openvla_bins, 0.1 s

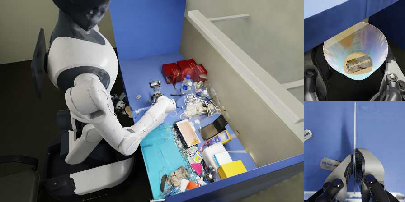R 25 -44 1180, -23 -31 92, 96 -20 17, 2. L -159 79 1255, 90 42 -14, -42 69 -59, 68. Camera 935, 0 -65 -76

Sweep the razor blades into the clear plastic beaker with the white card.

128 128 128 128 128 129 0 128 128 128 128 128 128 105
